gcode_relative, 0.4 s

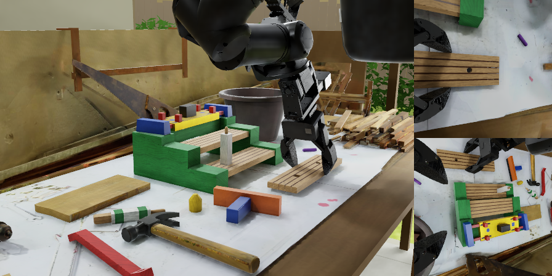R 390 -182 220, 6 49 -87, 99 -12 0, 92. L 186 -73 11, 0 -43 -90, -100 0 0, 70. Camera -233 945 351, 56 -79 -23, -81 -58 0

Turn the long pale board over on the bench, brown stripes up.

T1 G91 G1 X0.0 Y0.0 Z0.0 A0.0 B0.0 C0.0 S92.4
T2 G91 G1 X0.1 Y0.4 Z-3.3 A0.0 B0.0 C0.0 S55.2
